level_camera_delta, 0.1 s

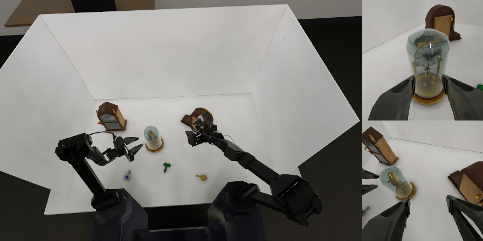R 35 821 458, -56 55 63, 81 19 56, 53. L -250 959 463, 77 26 58, 60 2 -80, 39. Camera 1092, -2 85 53, 100 2 0

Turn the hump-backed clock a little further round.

R520495512482490482508 L500500500500500500499
